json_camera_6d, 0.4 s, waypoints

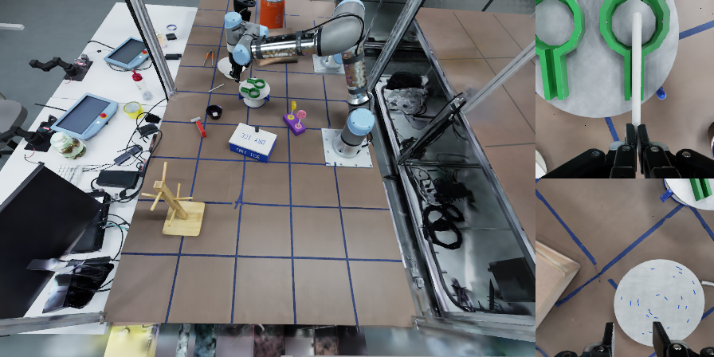R -147 -832 1292, -5 47 88, -64 66 -39, 36. L -167 -546 1261, -6 47 88, -35 81 -46, 6. Camera 1014, 5 -47 -88
{"right": {"position": [-0.147, -0.832, 1.292], "rotation": [0.766, 0.584, -0.269, -0.641, 0.663, -0.387], "gripper": 0.036}, "left": {"position": [-0.167, -0.546, 1.261], "rotation": [0.934, 0.337, -0.119, -0.353, 0.815, -0.460], "gripper": 0.006}}

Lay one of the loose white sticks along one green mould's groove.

{"right": {"position": [-0.146, -0.832, 1.292], "rotation": [0.768, 0.581, -0.269, -0.639, 0.665, -0.387], "gripper": 0.036}, "left": {"position": [-0.170, -0.532, 1.287], "rotation": [0.934, 0.337, -0.121, -0.353, 0.815, -0.460], "gripper": 0.000}}
